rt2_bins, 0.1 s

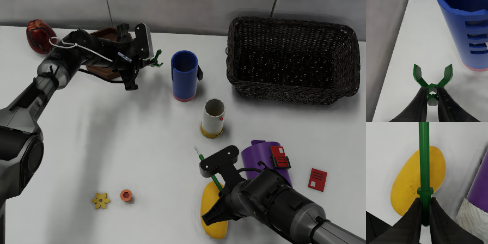R 235 -88 112, 19 16 -97, 58 -81 -2, 9. L 553 102 90, 40 -56 -73, -92 -22 -34, 9. Camera 16 -16 951, 41 3 -91, 7 -100 0

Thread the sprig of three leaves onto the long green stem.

0 130 129 128 130 125 128 255 123 129 133 126 131 129 246
